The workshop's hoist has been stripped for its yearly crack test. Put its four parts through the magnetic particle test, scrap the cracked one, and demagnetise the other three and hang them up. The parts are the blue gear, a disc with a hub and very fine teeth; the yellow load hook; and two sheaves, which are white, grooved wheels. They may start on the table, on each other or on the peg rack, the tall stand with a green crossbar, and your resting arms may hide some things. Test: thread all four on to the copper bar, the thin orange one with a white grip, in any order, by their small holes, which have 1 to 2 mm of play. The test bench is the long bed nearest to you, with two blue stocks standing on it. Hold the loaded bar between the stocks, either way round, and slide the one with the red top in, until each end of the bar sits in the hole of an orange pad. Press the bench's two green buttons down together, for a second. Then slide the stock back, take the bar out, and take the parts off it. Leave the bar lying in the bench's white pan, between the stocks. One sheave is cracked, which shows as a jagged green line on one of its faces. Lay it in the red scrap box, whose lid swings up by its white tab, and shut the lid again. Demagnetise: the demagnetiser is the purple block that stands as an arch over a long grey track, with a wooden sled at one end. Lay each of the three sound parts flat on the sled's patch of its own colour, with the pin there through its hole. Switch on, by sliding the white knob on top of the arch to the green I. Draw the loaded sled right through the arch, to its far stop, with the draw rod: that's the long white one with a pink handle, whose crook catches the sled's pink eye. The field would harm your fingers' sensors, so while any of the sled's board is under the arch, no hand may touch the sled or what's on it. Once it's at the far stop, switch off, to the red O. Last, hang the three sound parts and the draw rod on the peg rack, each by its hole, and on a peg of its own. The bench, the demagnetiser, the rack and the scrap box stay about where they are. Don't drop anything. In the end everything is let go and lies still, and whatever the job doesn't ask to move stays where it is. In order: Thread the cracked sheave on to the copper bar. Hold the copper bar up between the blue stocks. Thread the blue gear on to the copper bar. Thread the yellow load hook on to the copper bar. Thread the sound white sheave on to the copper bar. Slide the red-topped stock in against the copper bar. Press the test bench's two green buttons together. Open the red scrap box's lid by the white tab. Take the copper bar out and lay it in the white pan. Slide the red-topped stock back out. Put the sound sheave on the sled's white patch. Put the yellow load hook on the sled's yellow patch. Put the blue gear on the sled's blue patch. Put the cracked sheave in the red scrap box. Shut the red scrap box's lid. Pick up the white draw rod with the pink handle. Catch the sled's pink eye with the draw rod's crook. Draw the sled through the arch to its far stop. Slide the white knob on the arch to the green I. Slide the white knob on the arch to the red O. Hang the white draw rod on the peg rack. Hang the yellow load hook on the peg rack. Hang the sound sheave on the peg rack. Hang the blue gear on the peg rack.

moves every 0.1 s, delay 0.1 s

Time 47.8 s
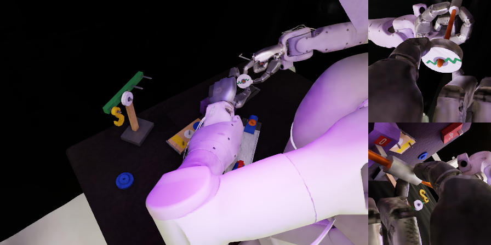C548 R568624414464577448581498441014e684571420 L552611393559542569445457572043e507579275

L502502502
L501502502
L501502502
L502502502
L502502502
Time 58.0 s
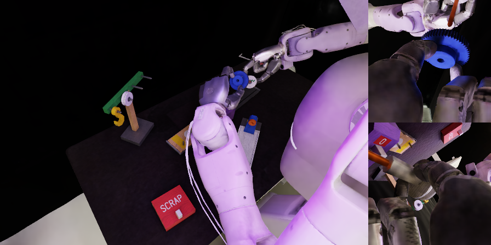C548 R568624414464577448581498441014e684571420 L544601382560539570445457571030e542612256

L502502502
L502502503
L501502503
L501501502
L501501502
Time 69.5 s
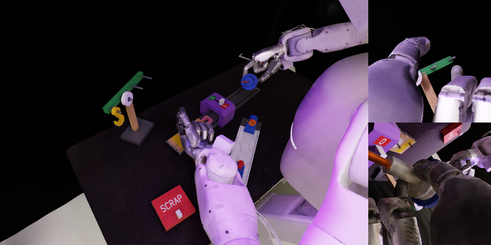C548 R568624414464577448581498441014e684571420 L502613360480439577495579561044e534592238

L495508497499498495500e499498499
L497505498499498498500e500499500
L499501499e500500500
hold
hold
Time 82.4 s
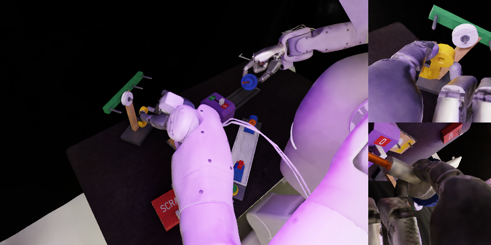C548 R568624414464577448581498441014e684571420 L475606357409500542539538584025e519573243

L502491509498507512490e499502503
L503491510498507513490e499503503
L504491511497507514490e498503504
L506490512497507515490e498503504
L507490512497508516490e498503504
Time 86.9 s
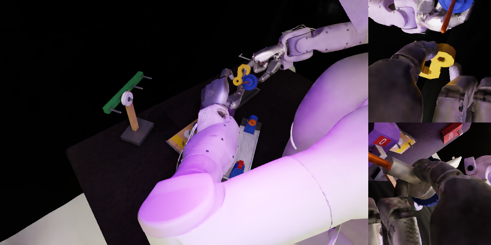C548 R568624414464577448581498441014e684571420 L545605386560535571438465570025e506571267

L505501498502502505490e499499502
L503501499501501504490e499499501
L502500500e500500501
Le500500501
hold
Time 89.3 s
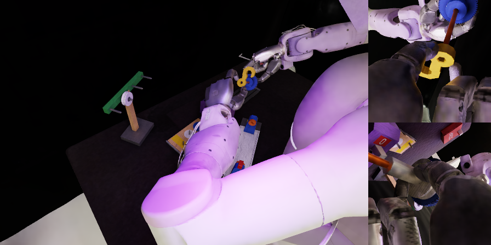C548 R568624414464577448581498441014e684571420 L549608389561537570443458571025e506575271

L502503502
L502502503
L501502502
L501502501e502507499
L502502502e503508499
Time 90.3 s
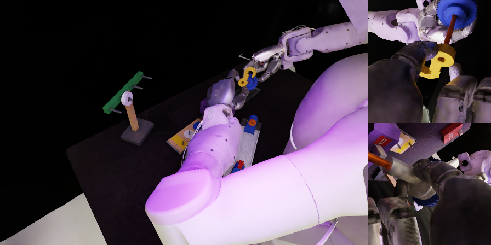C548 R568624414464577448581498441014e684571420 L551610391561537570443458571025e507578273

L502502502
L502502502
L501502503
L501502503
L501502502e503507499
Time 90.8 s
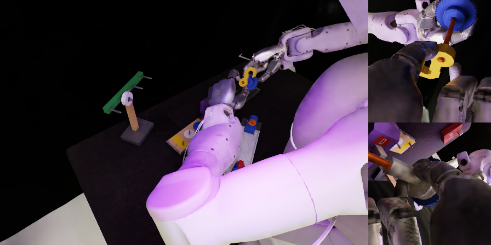C548 R568624414464577448581498441014e684571420 L552610392561537570443458571025e507579274

L501502502e503508499
L502502502
L502502502
L502503502
L502503503
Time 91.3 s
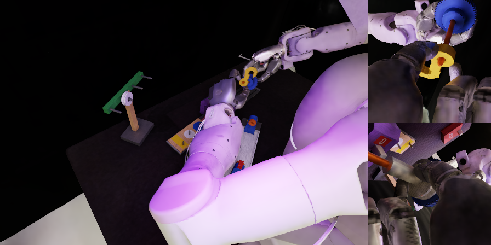C548 R568624414464577448581498441014e684571420 L552611393561537570443458571025e508581274

L501502502
L501501502
L501502502
L502502502
L502502503
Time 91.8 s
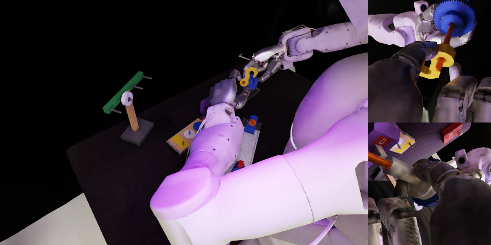C548 R568624414464577448581498441014e684571420 L553612395561537570443458571025e508582276

L501502503
L501502501e503507499
L501502502e503507499
L502503502
L502502502
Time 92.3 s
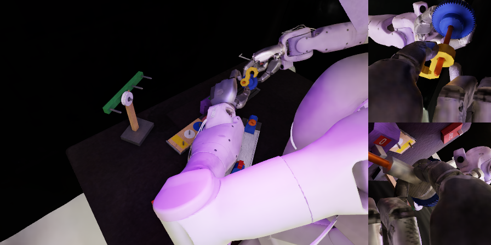C548 R568624414464577448581498441014e684571420 L554613396561537570443458571025e509584276

L502502503
L502502503
L501502502
hold
hold
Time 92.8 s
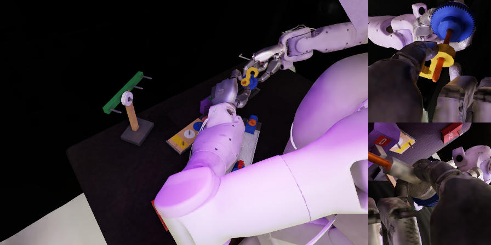C548 R568624414464577448581498441014e684571420 L555614397561537570443458571025e509585277

hold
hold
L500500500501500500520
L500500500501500500520
L500500500500500500516
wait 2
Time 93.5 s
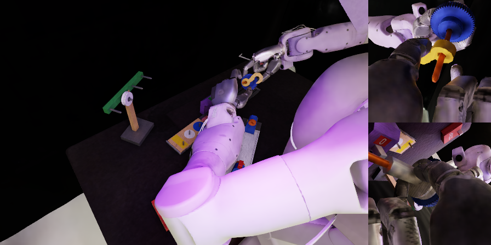C548 R568624414464577448581498441014e684571420 L555614397561537570443458571040e509585277

hold
hold
L493492489
L485483479
L483480479
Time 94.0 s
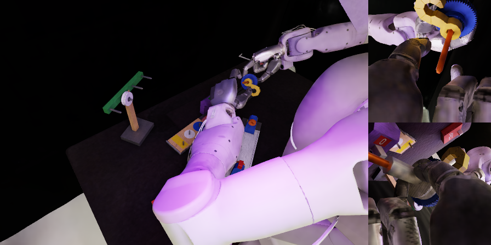C548 R568624414464577448581498441014e684571420 L552610392561537570443458571040e509582273

L486479481
L488476483
L489474486
L494485493
L499497498
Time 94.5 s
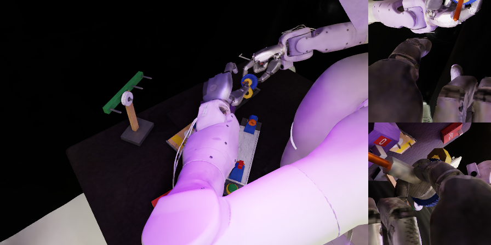C548 R568624414464577448581498441014e684571420 L546599385561537570443458571040e508573263

hold
hold
hold
hold
hold
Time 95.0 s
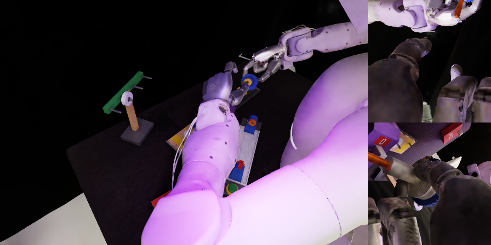C548 R568624414464577448581498441014e684571420 L546599384561537570443458571040e508572262

hold
L500499500500500499500e500500500
L499499501499499497500e500502500
L498498502499499494500e501503500
L497498503498498490500e501505500
L496498503497497488500e502506499
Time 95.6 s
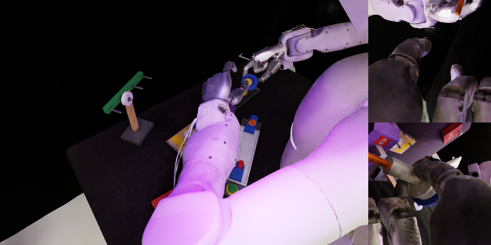C548 R568624414464577448581498441014e684571420 L545598385562532571438465570040e509574262

L496497503497497485500e502507499
L495497504496496483500e503508499
L493497504496496481500e503509498
L491497504496496478500e504510498
L490497503496496477500e505510497
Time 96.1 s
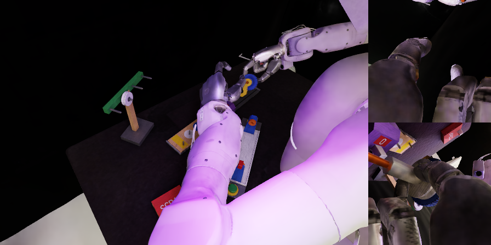C548 R568624414464577448581498441014e684571420 L542596387565517574426490567041e510578261

L489498503496495476500e505511497
L488499502497495474500e506512496
L487500501497495473500e507512495
L485501500497495473500e507511495
L484503499497495472500e508511494
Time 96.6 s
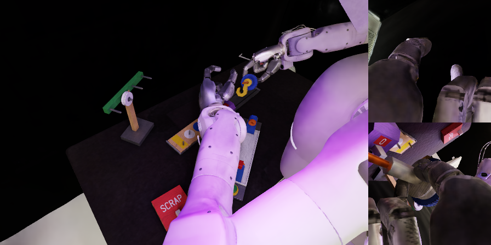C548 R568624414464577448581498441014e684571420 L535596388559490580425531559041e513584259

L483504498498494472500e509511494
L482504497499494472500e509511493
L481505496499494472500e510510492
L481507494499494473500e510509492
L482508493500494474500e510509492
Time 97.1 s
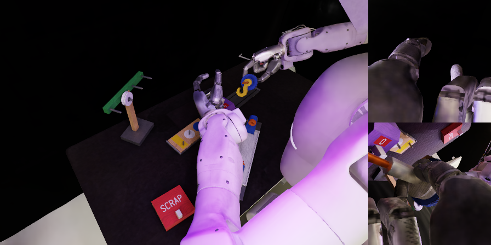C548 R568624414464577448581498441014e684571420 L523598386534464587449571549041e519590255

L482509493501494475500e510508492
L482509492501494476500e509507492
L482509491501494478500e509506492
L484509491501494480500e509505493
L486509491501494482500e508504493
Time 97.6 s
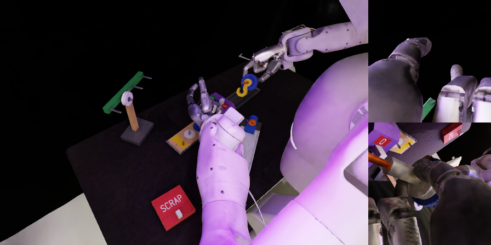C548 R568624414464577448581498441014e684571420 L514604381505454589479586546041e524593251

L488508492502495485500e507504494
L489507493502496487500e506503495
L491506494501496489500e505502496
L494504495500497493500e504501497
L497502497500499496500e502501498
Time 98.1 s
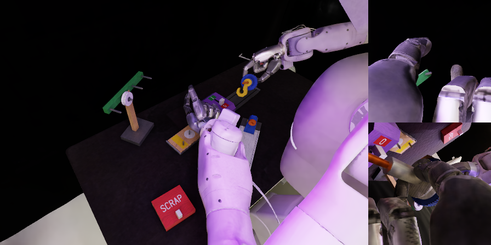C548 R568624414464577448581498441014e684571420 L508607377488452587495588547041e527595248

Le501501500
hold
hold
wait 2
L498499500501499499500e501501501
L495499500501498497500e501503501
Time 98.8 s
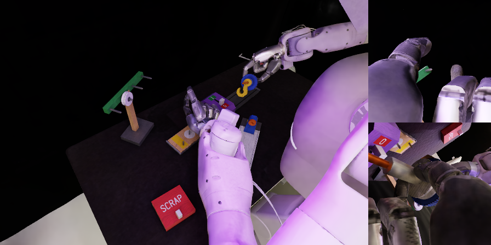C548 R568624414464577448581498441014e684571420 L508607377487452587497588548041e527595248

L490500501502497494500e501504502
L485501501502496491500e502505503
L481499500503494489500e502506504
L479500500504493486500e503507504
L476500500505492483500e504508505
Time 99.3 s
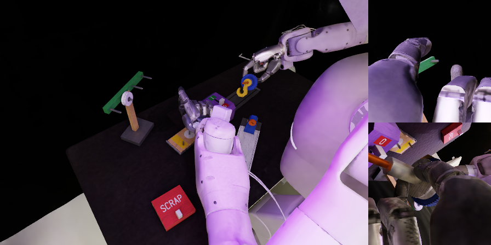C548 R568624414464577448581498441014e684571420 L501607377472452583507585552041e529597249

L474500499506492482500e504509506
L473501498507492480500e505509506
L473502498508492478500e505510507
L473502498509492477500e505511508
L474503497510492476500e506511509
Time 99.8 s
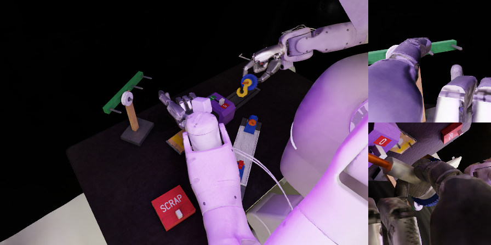C548 R568624414464577448581498441014e684571420 L486608376442458570529570565041e531602253

L476504497510492475500e506510509
L478505497511492474500e506510509
L480505497512493474500e506510509
L482504497513494475500e507510509
L485503498513495476500e507509509
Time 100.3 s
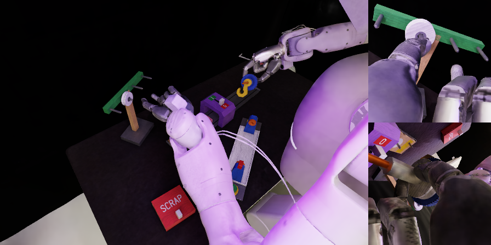C548 R568624414464577448581498441014e684571420 L473611374416483552545530584041e535608258

L487503498513495476500e506509509
L488503498513496477500e506508509
L490502499513497478500e506508509
L493500500512497480500e505507508
L494500499512497482500e505506507
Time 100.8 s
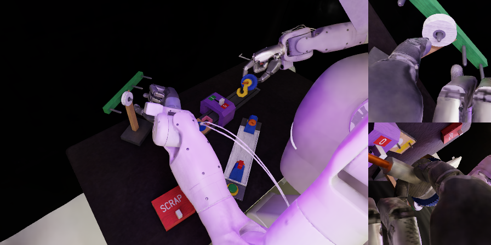C548 R568624414464577448581498441014e684571420 L467612373411507544544491589041e538613262

L494499499511498485500e505505506
L495499500509499487500e504504506
L497499500507499490500e503503505
L498499500505499493500e502502503
L498499500503499496500e501501502
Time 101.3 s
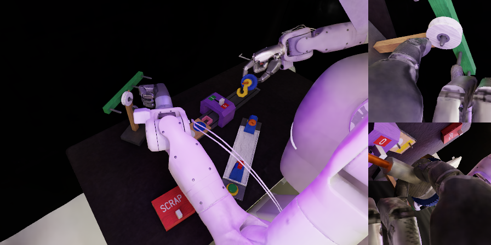C548 R568624414464577448581498441014e684571420 L465612373413522544535464587041e540615265

Le500501501
hold
hold
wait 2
L496501501500499501520
L493502502500498501520
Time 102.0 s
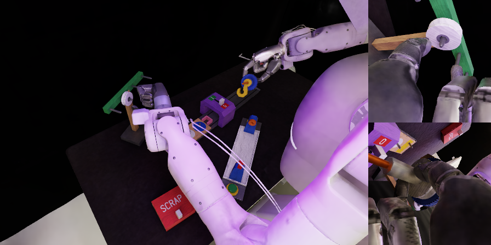C548 R568624414464577448581498441014e684571420 L464611373413522544534463586046e540615266

L494501503501497501509
L495501502501497502500
L495501502
L495501502500499501500
L496500502
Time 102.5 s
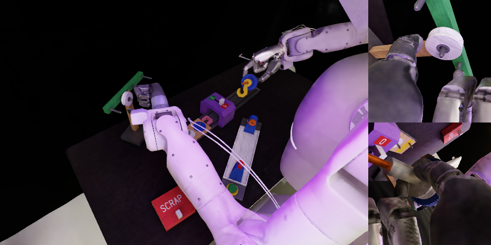C548 R568624414464577448581498441014e684571420 L461612374410520540531463588059e539616268

L496500502501499501500
L496500502e502503506
L497501502500499500500
hold
L498500501
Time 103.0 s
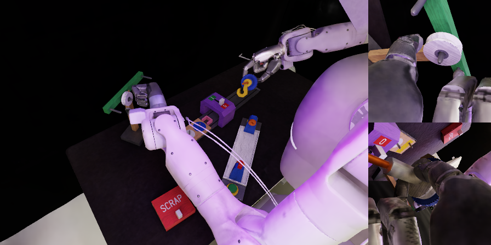C548 R568624414464577448581498441013e684571420 L459613375410518539530463588059e539616271

L497500501
L497500501
L497500502
L498500502
L498500502
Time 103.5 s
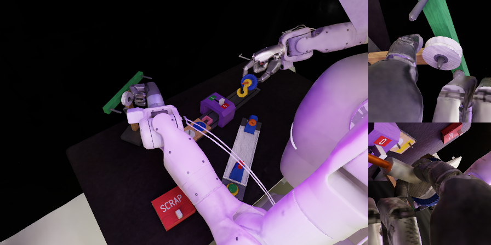C548 R568624414464577448581498441014e684571420 L457613375409519538529463588059e538616272

L497500502
L498500502
L498500501
L499499501500500501460
L500499501500500501460
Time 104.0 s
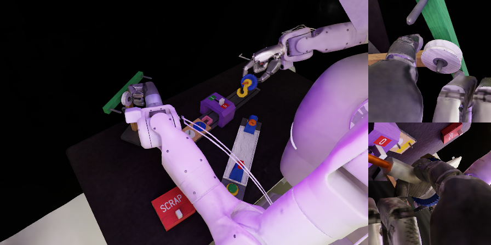C548 R568624414464577448581498441014e684571420 L456613376409519538530463588052e538616273

L500500500500500500460
L500500500500500500460
L500500500500500500460
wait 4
L501500499
L503500499
